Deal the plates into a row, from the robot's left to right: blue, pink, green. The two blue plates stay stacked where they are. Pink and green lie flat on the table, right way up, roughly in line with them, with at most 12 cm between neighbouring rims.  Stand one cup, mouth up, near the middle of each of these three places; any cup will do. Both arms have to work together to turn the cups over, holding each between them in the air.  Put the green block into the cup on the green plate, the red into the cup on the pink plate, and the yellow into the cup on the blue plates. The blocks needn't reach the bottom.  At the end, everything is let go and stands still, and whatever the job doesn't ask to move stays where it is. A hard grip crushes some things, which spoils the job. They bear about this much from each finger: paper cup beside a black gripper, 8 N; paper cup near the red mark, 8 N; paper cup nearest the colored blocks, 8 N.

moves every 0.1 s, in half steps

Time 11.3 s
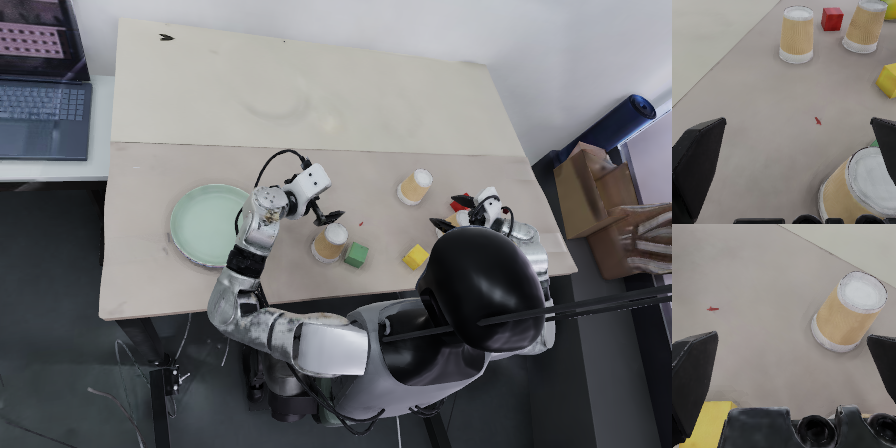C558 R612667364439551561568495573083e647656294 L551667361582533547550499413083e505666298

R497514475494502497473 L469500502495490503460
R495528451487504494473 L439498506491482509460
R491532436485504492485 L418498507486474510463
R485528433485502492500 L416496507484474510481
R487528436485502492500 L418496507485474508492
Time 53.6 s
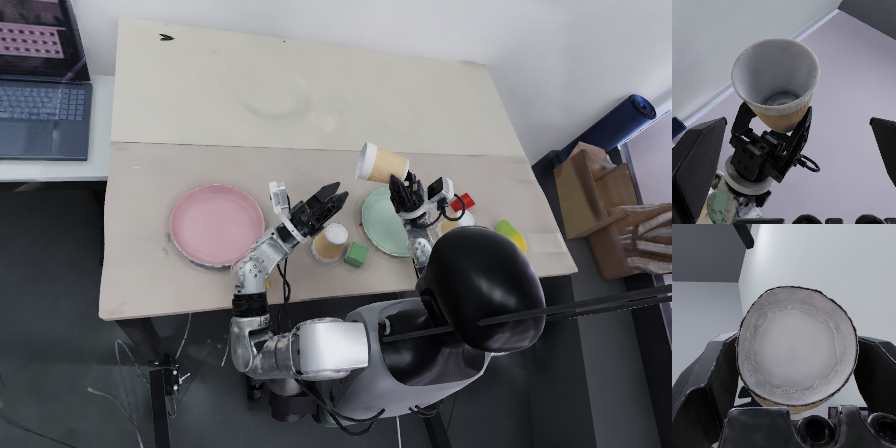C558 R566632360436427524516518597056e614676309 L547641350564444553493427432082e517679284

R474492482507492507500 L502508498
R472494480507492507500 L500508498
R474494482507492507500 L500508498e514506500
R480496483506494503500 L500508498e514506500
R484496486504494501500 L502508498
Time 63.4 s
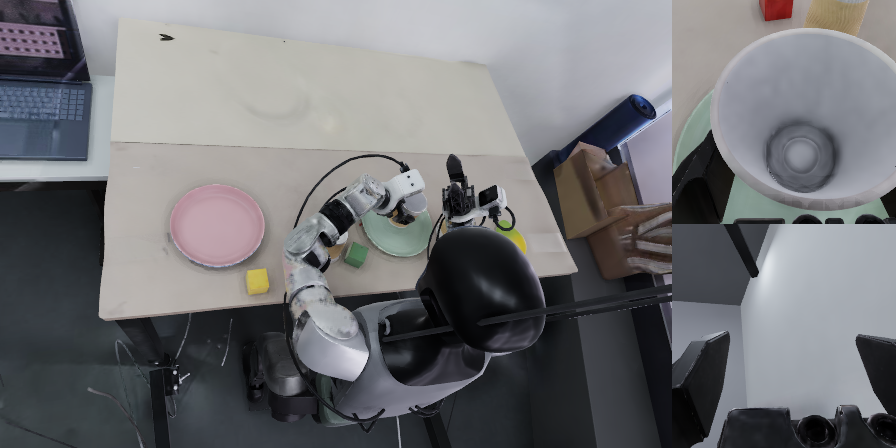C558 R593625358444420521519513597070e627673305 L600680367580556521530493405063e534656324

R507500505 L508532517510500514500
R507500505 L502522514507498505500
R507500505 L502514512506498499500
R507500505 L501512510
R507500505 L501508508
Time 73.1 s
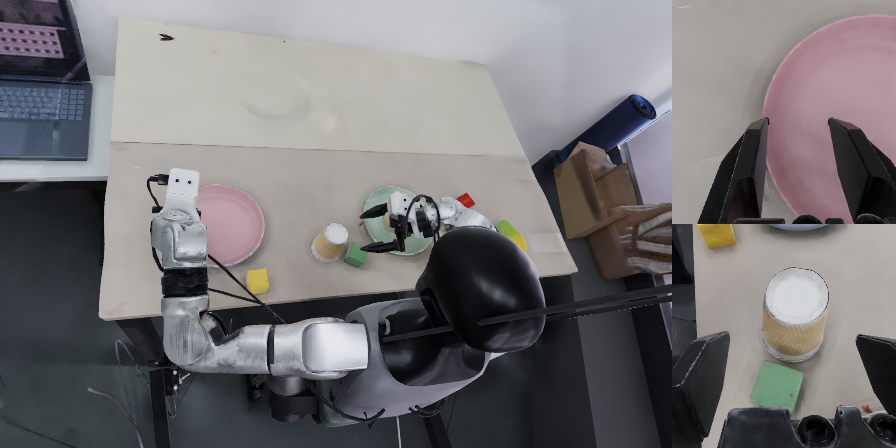C558 R566673344421561498501503600070e637648321 L479683350496578562600503503034e492650283

R499494506 L484484502503496505500
R499496506 L483482504505496505500
R499496506 L484484502505496505500
R499496506 L484482502505496505500
R499494506 L484482502505496505500
R499494504 L484482502505496505500
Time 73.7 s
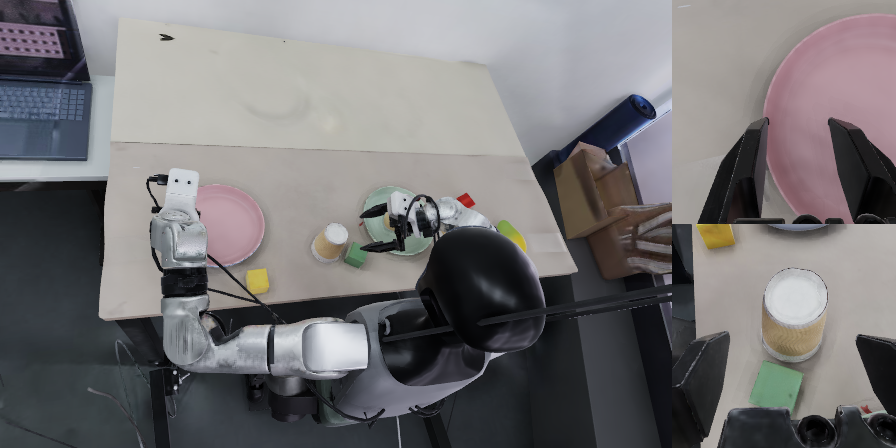C558 R565673345421561499501503600070e637648321 L479683350496578562600503503034e492650283

R499496504 L484482502503494505500
R499494504 L484482502503494505500
R499494504 L484484502503496505500
R499494504 L486484502505496505500
R499496504 L485484504505496505500
R499496504 L484484502505496505500
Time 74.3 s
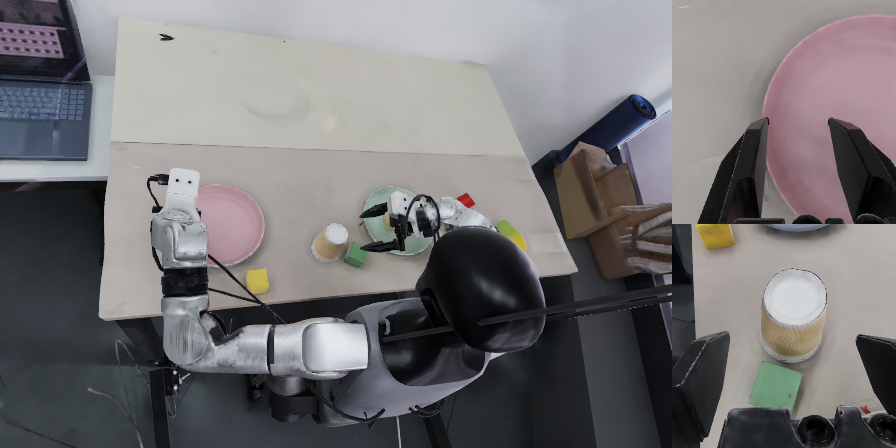C558 R565673345421561499501503600070e637648321 L479683350496578562600503503034e492650283

R499496504 L484484502506496503500
R499496504 L484484502506496503500
R499496504 L483482504505494505500
R499496504 L482484501503494505500
R499496504 L484484502503494505500
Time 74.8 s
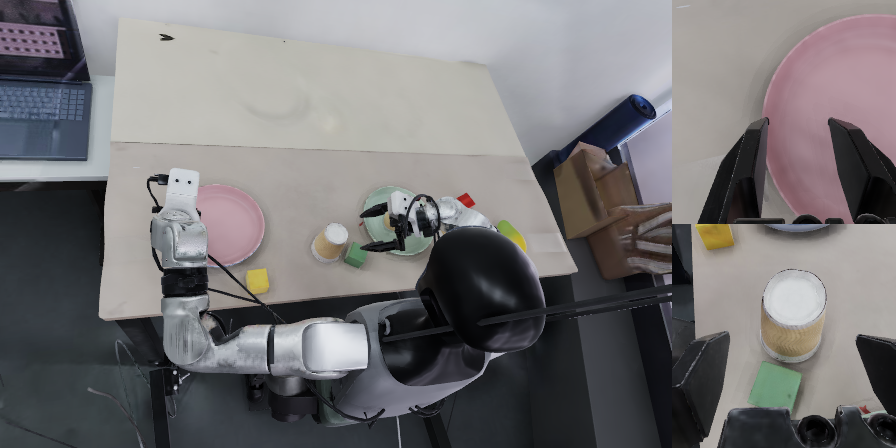C558 R565673345421561499501503600070e637648321 L479683350496578562600503503034e492650283

R499498504 L484482502504496503500
L484482502506496503500
L484484502506496503500
L485482504505496505500
L485484504505496505500
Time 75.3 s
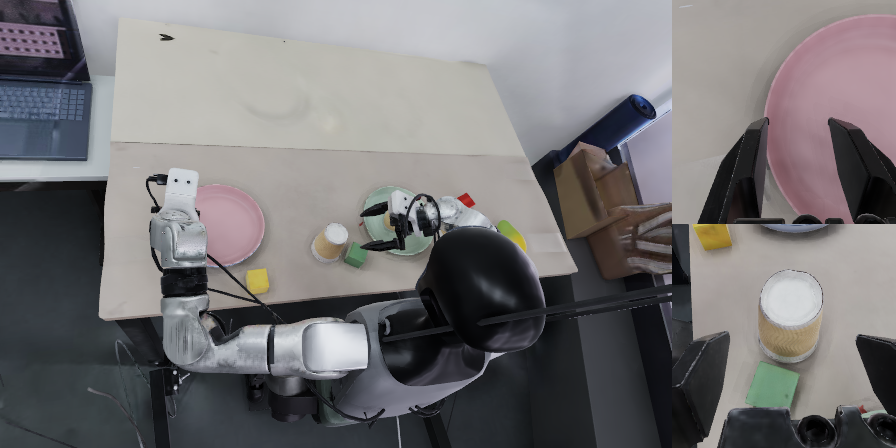C558 R565672345421561500501502600070e637648321 L479683350496578562600503503034e492650283

L486484502503496505500
L486484502505496505500
L486484502503496505500
L485482504505496505500
L485484504506496503500
L484484502506496503500
L484484502506496503500
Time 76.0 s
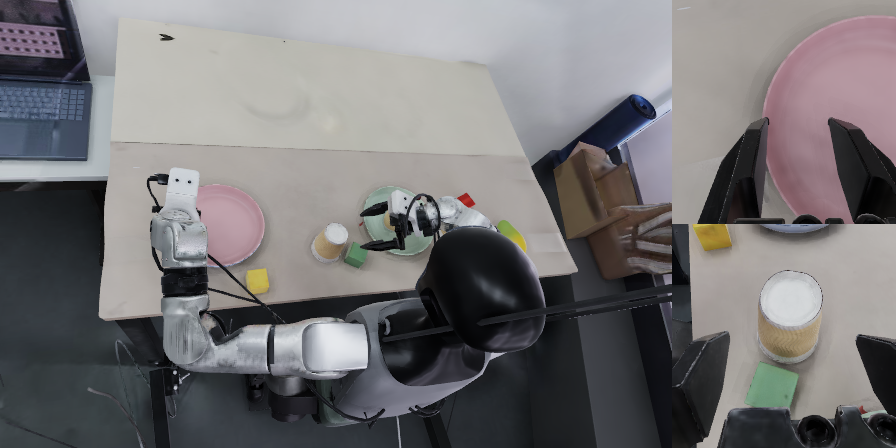C558 R565672345421561500501502600070e637648321 L479683350496578562600503502034e492650283

L484484502503494505500
L482482501503494505500
L484484502503494505500
L484484502505496505500
L484484502505496505500
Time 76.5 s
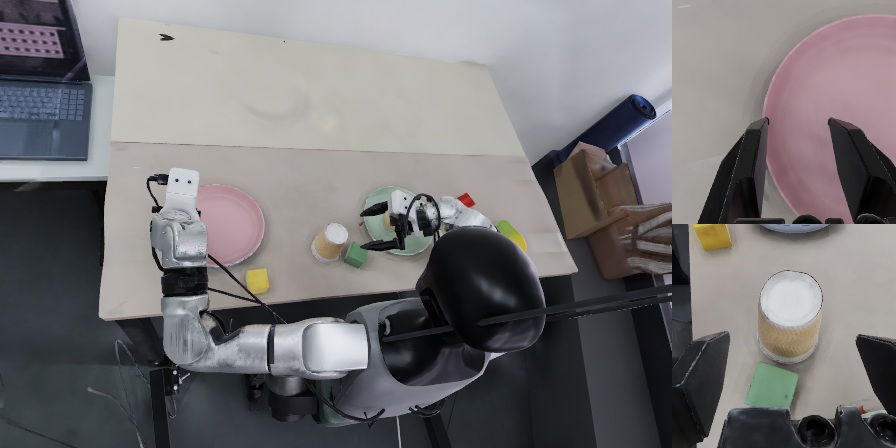C558 R565672345420561500501502600070e637648321 L479683350496579562600503503034e492650283

L486484502506496503500
L485482504506496503500
L484484502506496503500
L484484502505496505500
L484484502505496505500
L483482504503494505500
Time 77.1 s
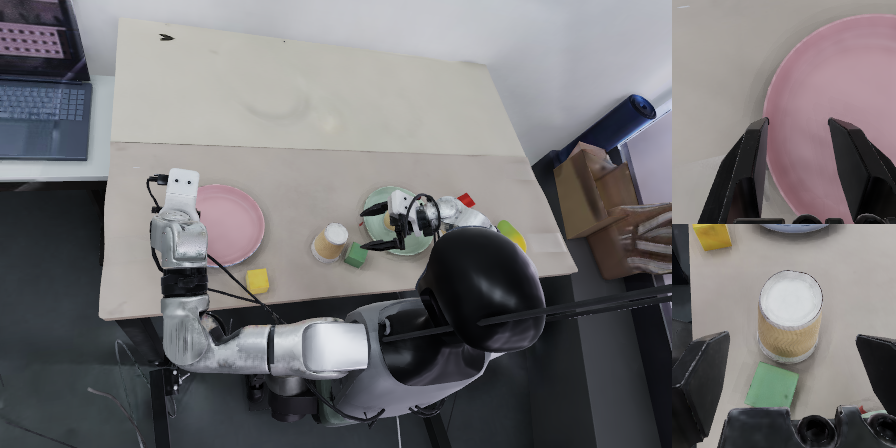C558 R565672345420561500501502600070e637648321 L479683350496578562600503503034e492650283

L484482502503494505500
L484484502503496505500
L484486500503496505500
L484486502506496503500
L482486501505494505500
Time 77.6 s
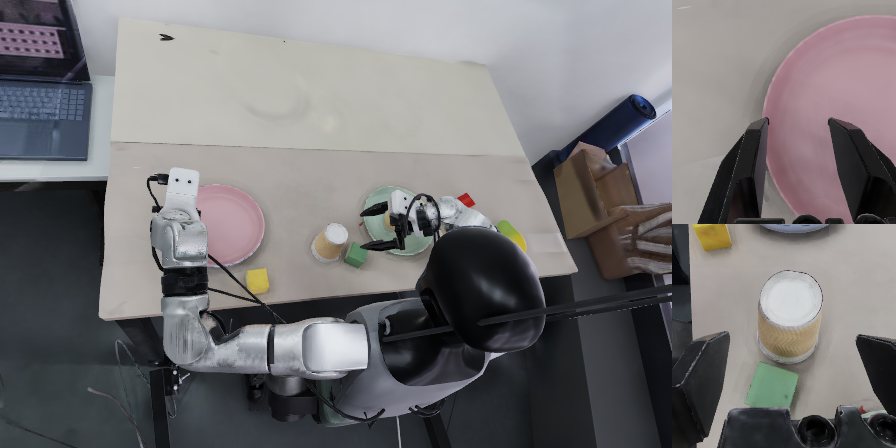C558 R565672345420561500501502600070e637648321 L479683350496578562600503503034e492650283

L484484502505494505500
L484484502505496505500
L484484500504496503500
L484484502504496503500
L484484502503494505500
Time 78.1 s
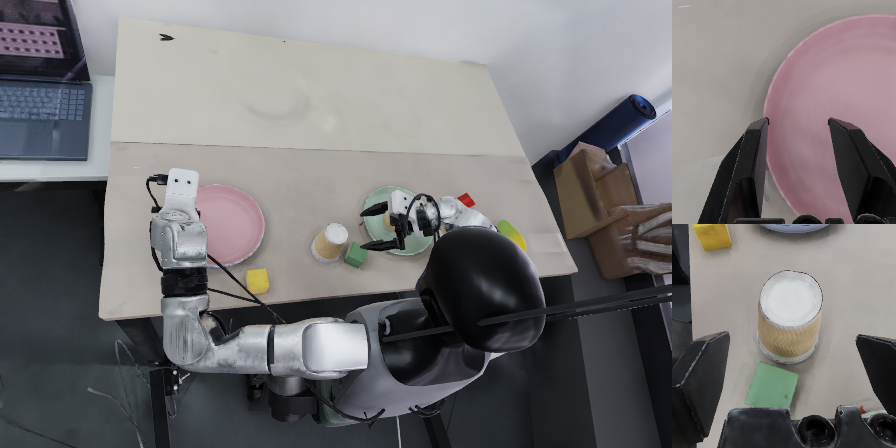C558 R565672345420561500501502600070e637648321 L479683350496578562600502503034e492650283

L484482502505496505500
L484482502505496505500
L484482502505496505500
R488516500 L475500503505496511500
R476532501 L467516502504496517500
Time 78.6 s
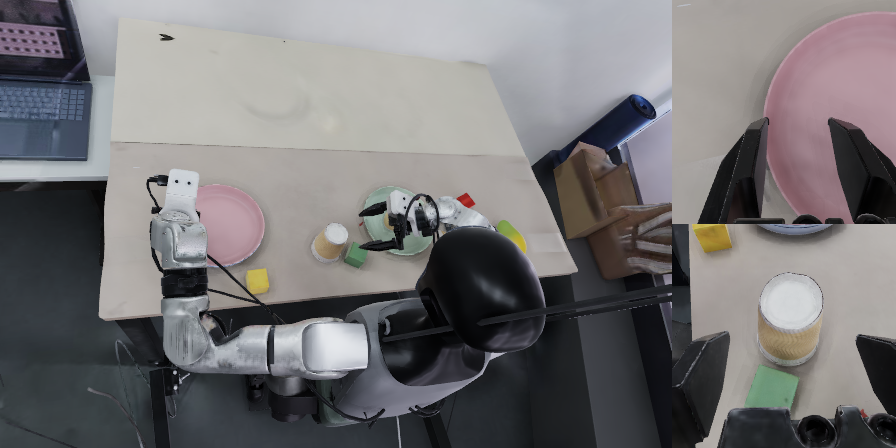C558 R564673345420560499501502600070e636649321 L478684350495578562600504502034e493651282

R463550503 L462536501505496523500
R459556504 L458544500505496525500
R459552502 L464538501505496519500
R465544501 L467526504504496515500
R472534500 L475518503503496508500
